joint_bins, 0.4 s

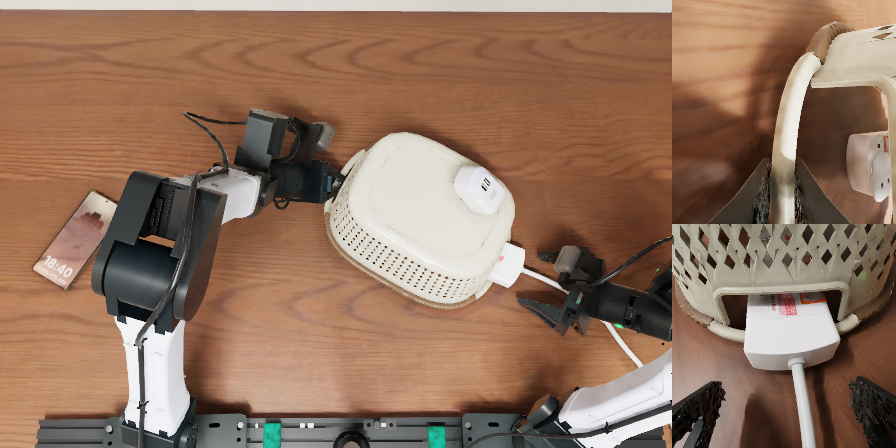R joints -45 110 42 -45 -55 -118, 235 -286 32, 42 73 -54, 87 -49 1, 79. L joints -18 123 64 5 43 -15, 403 18 23, 21 -77 -61, -35 -64 69, 12. Camera 36 37 893, 32 -1 -95, 0 -100 1

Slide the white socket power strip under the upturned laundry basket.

128 128 128 128 128 128 218 128 128 128 128 128 128 0
